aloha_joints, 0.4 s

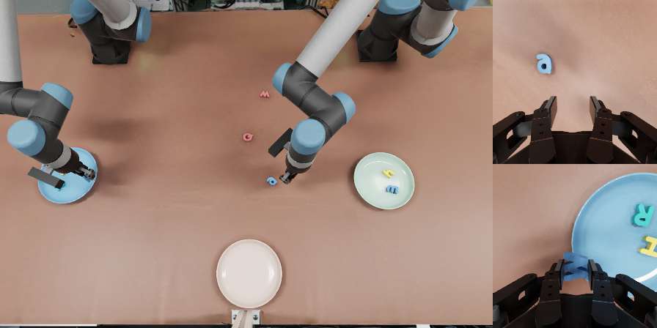R joints -191 -72 111 -128 -90 12, 553 -498 89, 0 0 -100, -39 -92 0, 28. L joints -225 -59 93 -125 -90 88, 552 168 78, 0 -1 -100, -73 68 -1, 41. Camera 868 39 1048, -34 -2 -94, 0 100 -2
[-3.921, -1.027, 1.627, -2.175, -1.573, 1.542, 0.48, -3.336, -1.259, 1.930, -2.241, -1.572, 0.212, 0.33]

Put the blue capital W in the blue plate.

[-3.987, -0.908, 1.504, -2.164, -1.567, 1.466, 0.48, -3.449, -1.194, 1.916, -2.295, -1.570, 0.099, 0.00]
